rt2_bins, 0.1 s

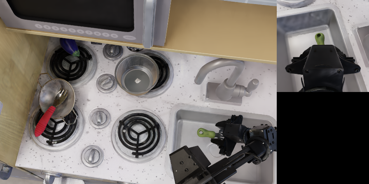R 308 -251 12, 21 53 -82, 96 -26 8, 33. Camera 72 -85 821, 37 5 -93, 12 -99 0

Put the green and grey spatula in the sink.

0 127 128 122 128 128 128 255
